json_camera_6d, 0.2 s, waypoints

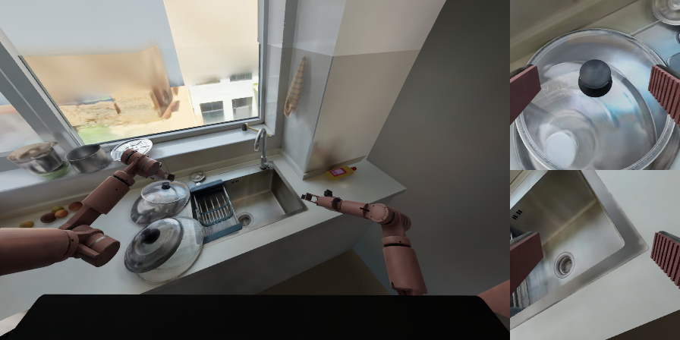R 254 140 808, -32 5 95, 88 38 28, 81. L -473 47 894, -16 28 95, 98 15 12, 81. Base. Camera 752, 0 -75 -66
{"right": {"position": [0.254, 0.140, 0.808], "rotation": [0.350, -0.922, 0.164, 0.881, 0.383, 0.278], "gripper": 0.081}, "left": {"position": [-0.473, 0.047, 0.894], "rotation": [0.103, -0.950, 0.296, 0.982, 0.145, 0.125], "gripper": 0.081}, "base": [0.000, 0.000, 0.000]}

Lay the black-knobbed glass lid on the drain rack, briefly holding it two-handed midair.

{"right": {"position": [0.255, 0.140, 0.808], "rotation": [0.349, -0.922, 0.165, 0.881, 0.383, 0.277], "gripper": 0.081}, "left": {"position": [-0.477, 0.057, 0.908], "rotation": [0.103, -0.950, 0.296, 0.982, 0.145, 0.125], "gripper": 0.081}, "base": [0.000, 0.000, 0.000]}
